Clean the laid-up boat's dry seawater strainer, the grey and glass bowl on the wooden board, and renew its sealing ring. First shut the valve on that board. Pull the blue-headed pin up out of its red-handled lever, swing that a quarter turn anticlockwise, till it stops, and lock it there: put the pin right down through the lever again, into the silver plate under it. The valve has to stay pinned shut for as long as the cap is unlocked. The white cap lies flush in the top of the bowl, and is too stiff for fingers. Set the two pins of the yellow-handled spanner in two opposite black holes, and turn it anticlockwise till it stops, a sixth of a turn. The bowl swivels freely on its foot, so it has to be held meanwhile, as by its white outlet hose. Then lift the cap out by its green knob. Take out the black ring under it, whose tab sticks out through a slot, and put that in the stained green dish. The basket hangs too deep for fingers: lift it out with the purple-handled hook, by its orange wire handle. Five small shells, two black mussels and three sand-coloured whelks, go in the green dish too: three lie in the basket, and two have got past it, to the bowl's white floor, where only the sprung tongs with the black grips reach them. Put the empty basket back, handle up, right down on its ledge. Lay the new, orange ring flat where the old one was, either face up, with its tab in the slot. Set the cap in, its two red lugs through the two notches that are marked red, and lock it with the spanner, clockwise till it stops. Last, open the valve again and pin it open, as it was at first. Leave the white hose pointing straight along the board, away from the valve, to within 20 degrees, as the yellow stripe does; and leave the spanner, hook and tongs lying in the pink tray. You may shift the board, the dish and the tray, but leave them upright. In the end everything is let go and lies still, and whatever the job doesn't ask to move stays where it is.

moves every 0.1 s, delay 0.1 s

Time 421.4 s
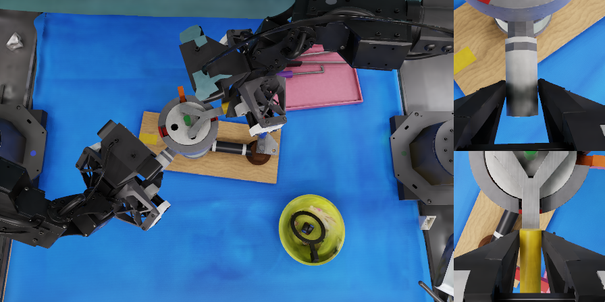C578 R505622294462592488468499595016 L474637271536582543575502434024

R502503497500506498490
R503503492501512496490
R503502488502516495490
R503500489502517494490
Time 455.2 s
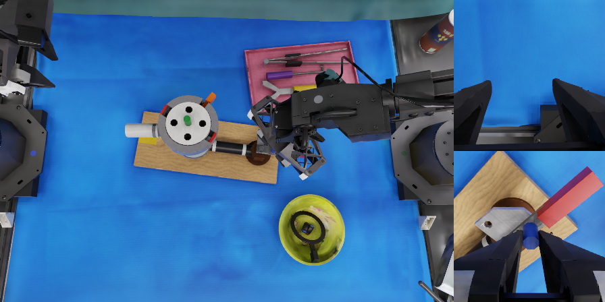C578 R531649283501600500563499422012 L429629313526597499502499400047

R500501499500499500514
R500501500500499500513
R500501499500499500510
hold
hold
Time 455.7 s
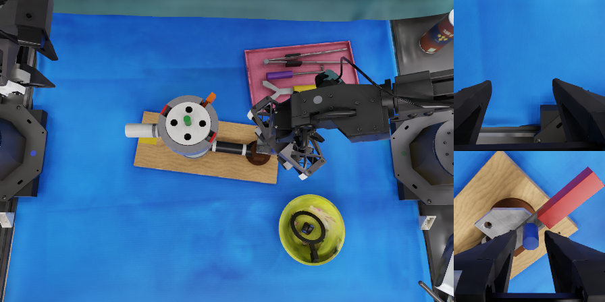C578 R531649283501600500563499422023 L429629313526597499502499400047

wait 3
R496490500500500502500
R491482501500500504500
R496474501500500502500
R500467500500500500500
R501475499
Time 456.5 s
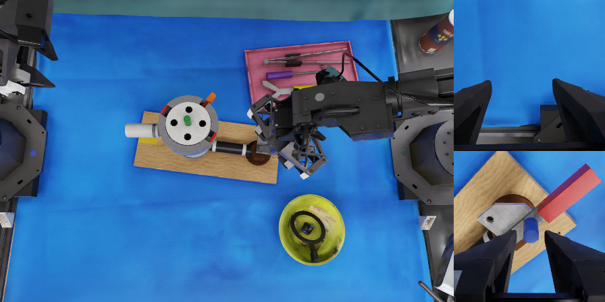C578 R531646283502600500564498423023 L429629313526597499502499400047

R498484500
R496489501
R496491501500501503500
R495491500500501503500
